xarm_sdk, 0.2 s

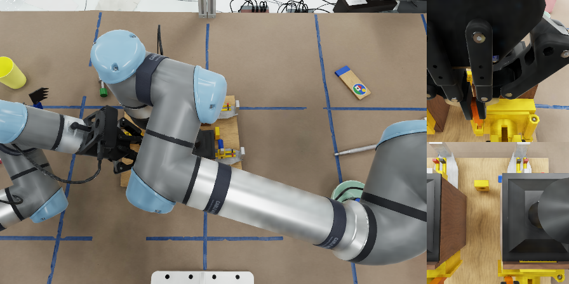R 439 103 167, 0 -4 -100, -100 -6 0, 10. L 407 137 132, 4 -71 -70, -100 -7 1, 32. Camera 187 -18 796, 35 -1 -94, 0 -100 1
right.set_servo_cartesian([439.4, 103.1, 167.1, 179.8, -2.4, -86.6])
right.set_gripper_position(98)
left.set_servo_cartesian([406.9, 136.9, 132.1, 179.4, -45.4, -85.8])
left.set_gripper_position(312)

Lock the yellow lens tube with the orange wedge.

right.set_servo_cartesian([439.4, 103.1, 162.3, 179.8, -2.3, -86.6])
right.set_gripper_position(3)
left.set_servo_cartesian([406.7, 136.7, 132.1, 179.3, -45.4, -85.9])
left.set_gripper_position(0)
